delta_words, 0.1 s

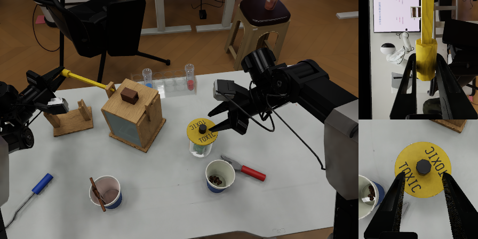R 88 530 341, -71 70 2, 3 0 100, 42. L -348 522 508, 51 0 86, 0 100 0, 19. Camera 688, 0 84 55, 100 0 0

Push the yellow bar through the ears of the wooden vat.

R open 1 L right 31 near 12 cw 1 close 19
